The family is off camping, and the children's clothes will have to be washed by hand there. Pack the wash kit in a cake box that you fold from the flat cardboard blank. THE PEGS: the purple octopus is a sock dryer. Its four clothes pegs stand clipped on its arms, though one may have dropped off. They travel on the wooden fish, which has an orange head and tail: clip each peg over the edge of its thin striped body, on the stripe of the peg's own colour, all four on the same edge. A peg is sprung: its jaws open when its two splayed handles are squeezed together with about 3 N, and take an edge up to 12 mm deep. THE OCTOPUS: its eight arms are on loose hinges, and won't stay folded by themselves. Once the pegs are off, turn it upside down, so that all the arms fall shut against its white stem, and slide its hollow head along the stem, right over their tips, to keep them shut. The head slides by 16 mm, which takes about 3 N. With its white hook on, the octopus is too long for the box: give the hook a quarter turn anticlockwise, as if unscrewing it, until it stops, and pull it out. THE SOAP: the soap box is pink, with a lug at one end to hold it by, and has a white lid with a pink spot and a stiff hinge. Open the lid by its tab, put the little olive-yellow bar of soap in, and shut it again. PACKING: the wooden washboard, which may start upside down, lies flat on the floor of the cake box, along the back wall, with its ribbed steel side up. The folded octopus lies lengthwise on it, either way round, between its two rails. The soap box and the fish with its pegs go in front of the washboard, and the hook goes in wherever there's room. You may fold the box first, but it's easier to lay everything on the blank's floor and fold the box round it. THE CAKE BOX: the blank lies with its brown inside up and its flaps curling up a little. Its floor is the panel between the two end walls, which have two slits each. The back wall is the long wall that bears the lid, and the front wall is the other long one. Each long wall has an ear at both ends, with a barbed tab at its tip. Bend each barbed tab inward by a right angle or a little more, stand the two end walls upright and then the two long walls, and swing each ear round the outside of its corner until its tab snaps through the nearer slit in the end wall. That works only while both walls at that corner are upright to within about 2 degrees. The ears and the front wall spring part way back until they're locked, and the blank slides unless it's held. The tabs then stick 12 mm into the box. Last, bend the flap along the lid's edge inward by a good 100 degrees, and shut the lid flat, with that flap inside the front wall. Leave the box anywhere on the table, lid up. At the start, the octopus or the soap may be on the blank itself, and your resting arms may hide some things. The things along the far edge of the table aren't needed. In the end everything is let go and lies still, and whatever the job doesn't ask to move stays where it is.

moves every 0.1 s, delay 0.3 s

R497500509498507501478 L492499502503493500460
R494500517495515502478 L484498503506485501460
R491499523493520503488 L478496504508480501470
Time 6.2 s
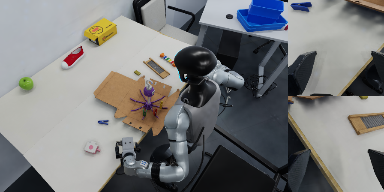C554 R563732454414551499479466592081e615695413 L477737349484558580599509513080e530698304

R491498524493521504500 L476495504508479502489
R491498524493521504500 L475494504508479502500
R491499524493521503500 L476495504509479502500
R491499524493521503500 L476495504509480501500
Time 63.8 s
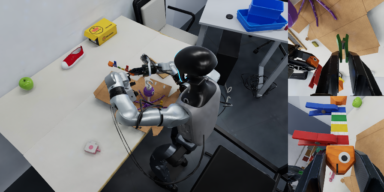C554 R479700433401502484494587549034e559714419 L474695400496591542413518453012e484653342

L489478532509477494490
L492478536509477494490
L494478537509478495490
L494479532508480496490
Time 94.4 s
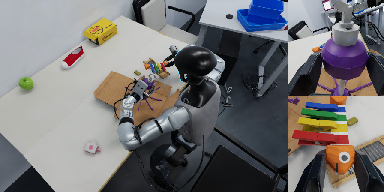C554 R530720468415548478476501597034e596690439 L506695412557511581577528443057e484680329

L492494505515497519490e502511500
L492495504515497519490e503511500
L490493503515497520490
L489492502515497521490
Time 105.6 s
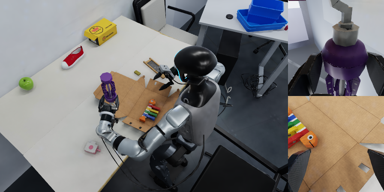C554 R517725433423558473470503595080e596696436 L460694392509490599400502510057e491688320

R508500526500522498500
R508501526500522498500
R509502526499523498500
R510503526499523498500
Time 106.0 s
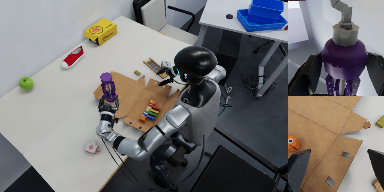C554 R519724442420560496497503600080e598700432 L460694392509490599400502510057e491688320

R510504526500523498500
R509504526500522498500
R509505525500522498500
R510507525500522497500
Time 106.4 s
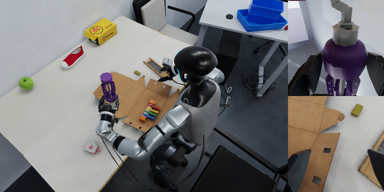C554 R522725450423561517524503597080e596704429 L460694392509490599400502510057e491688320

R510509525499523497500e490508496
R510510523499521497500e492505498
R507509519499517498500
R504507515499514499500
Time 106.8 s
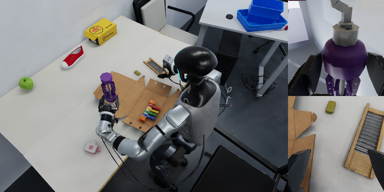C554 R525727459432563538550501587080e592709426 L460694392509490599400502510057e491688320

R502505508499508500500
R502505506499507500500
R503504507500507500500
R503504508499508499500
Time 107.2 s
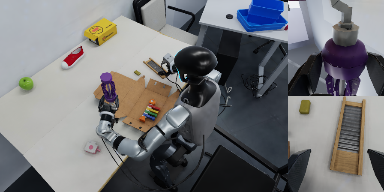C554 R528729466443565551566500575080e589711426 L460694392509490599400502510057e491688320

R502503509500508500500e498500502
R502503508500508500500e498500502
R501504506499507500500
R501504503499504500500
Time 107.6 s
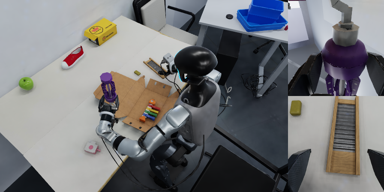C554 R529731468448565555572499569080e587712425 L460694392509490599400502510057e491688320

R499503500
R499501499
hold
R500502499
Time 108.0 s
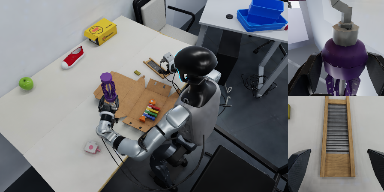C554 R530731471452565559577499563080e587712425 L460694392509490599400502510057e491688320

R499502499
hold
hold
hold
hold
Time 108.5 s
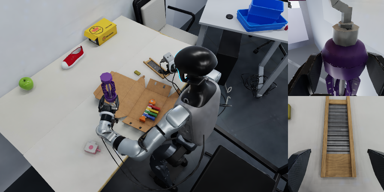C554 R529731471452565559577499563080e587712425 L460694392509490599400502510057e491688320

R498507503
R495514506
R495519508
R495519509500501499500
R497519507
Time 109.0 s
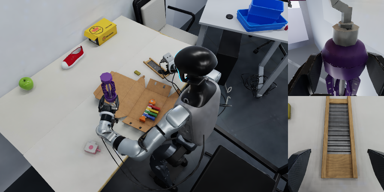C554 R529733471452565559577500564080e587712425 L460694392509490599400502510057e491688320

R498520504
R499513502
R500508501
R500503501
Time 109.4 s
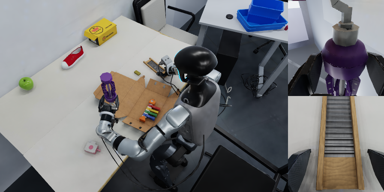C554 R527740473453566559578500563080e586712425 L460694392509490599400502510057e491688320

hold
hold
hold
hold
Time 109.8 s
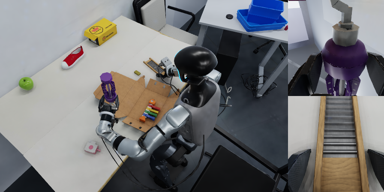C554 R527743474453565559578500563080e587713424 L460694392509490599400502510057e491688320

hold
R501501499500500500465
R501501499500500500465
R501500500500500499479
R500500500500500499484
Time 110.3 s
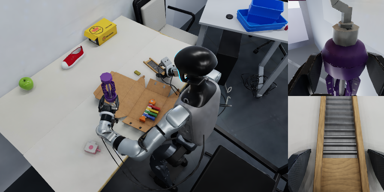C554 R527743474452565559578500563073e587713424 L460694392509490599400502510057e491688320

R500501500500500499484
R500500500500500500484
R499479497500497500490
R497459494500494500490
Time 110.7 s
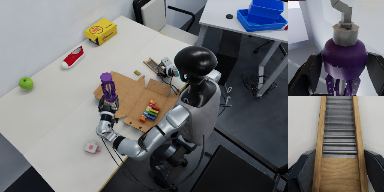C554 R527743474452565559578500563062e587713424 L460694392509490599400502510057e491688320

R492453488500486501490
R486455486501481504490
R486467483501479503490
R484472480500478504490
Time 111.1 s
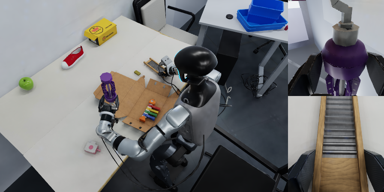C554 R528737471452568555574498567062e587711426 L460694392509490599400502510057e491688320

R484474481500478505490
R484475482500478505490e510476518
R483477482501478505490e509475517
R481479479500478505490
